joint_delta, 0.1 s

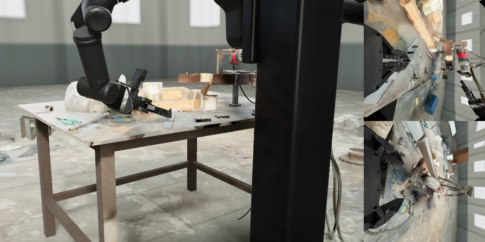R joints 61 -8 -46 -161 -29 42 30, 274 -320 243, 79 24 -56, 30 -95 1, 108. L joints 139 121 79 -74 45 -42 -26, 331 156 29, 25 -89 -38, -96 -26 0, 9. Camera -980 663 277, 90 -39 -19, -40 -92 0

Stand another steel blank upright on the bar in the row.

L505512500520503490497491
